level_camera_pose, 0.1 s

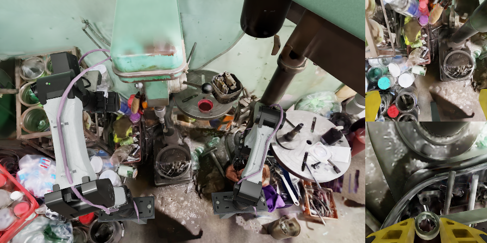R 346 1077 446, 22 93 28, 97 -19 -16, 23. L -278 555 403, -2 89 46, 100 -2 7, 94. Camera 1245, 0 85 52, 100 0 0
R587769362522593528597481484023 L431639351498589546600498507094

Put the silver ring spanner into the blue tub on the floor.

R586770360523594527597481485045
